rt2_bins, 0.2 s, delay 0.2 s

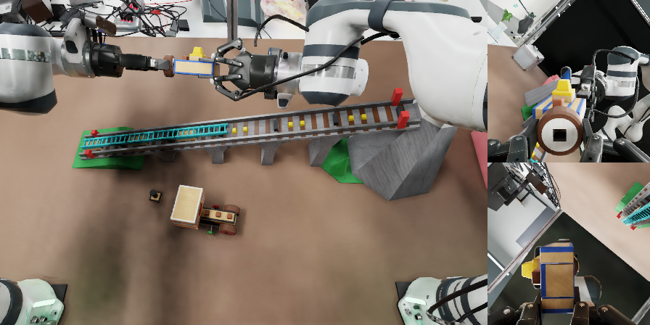R 496 70 341, 21 97 -15, -74 5 -67, 32. L 524 164 322, -2 -100 -6, -66 -3 75, 52. Camera -1 -5 847, 45 -3 -89, 0 -100 3

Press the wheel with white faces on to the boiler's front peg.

0 128 128 129 128 128 128 254 130 135 126 121 129 123 221
